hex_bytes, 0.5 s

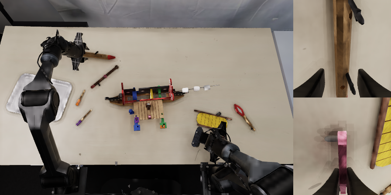R 324 908 138, 40 90 18, 28 -31 91, 8. L -272 875 538, 23 88 40, 14 -44 89, 37. Camera 933, 2 94 34, 100 -2 0

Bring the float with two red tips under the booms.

7FD7F6804800800800FFF8008008008008008009C4
